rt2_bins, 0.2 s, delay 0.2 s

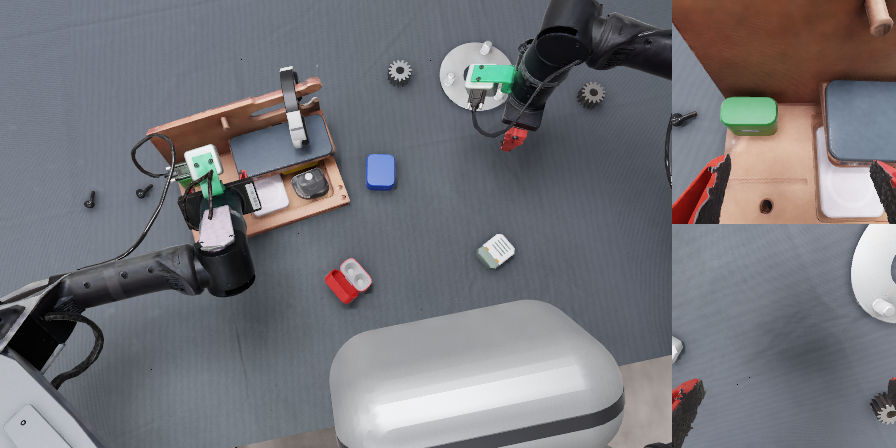R 489 -266 153, 0 0 -100, 88 -47 -1, 98. L 486 197 137, 71 4 -71, 8 -100 3, 72. Camera 165 84 1024, 24 -5 -97, -21 -98 0

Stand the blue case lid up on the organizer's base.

0 128 128 128 128 128 128 1 100 79 138 118 122 96 70
